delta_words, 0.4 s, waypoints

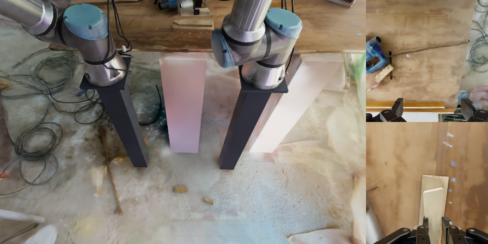R 53 527 896, 0 100 0, 6 0 -100, 24. L -339 201 1000, 1 89 45, -100 0 3, 88. Camera 607, 0 84 55, 100 0 0

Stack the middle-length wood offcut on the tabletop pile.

R down 13 away 1 tipaway 0 close 24
